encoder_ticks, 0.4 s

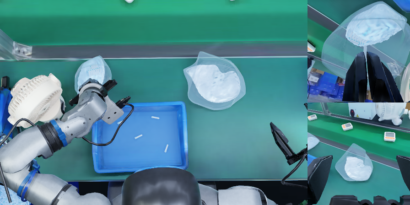R joints 13 -39 -89 -44 36 81 81, 161 -277 268, 88 38 -28, 38 -92 -5, 82. L joints -78 71 -85 -26 36 18 -66, 319 147 103, 53 8 -84, -50 84 -23, 3. Camera 83 16 971, 19 -2 -98, -10 -99 0
2191,1602,1041,1553,2463,2967,2969,82,1160,2858,1085,1750,2460,2249,1298,3

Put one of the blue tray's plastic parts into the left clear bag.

2191,1602,1041,1553,2463,2967,2969,82,1195,2798,1055,1878,2486,2221,1377,0
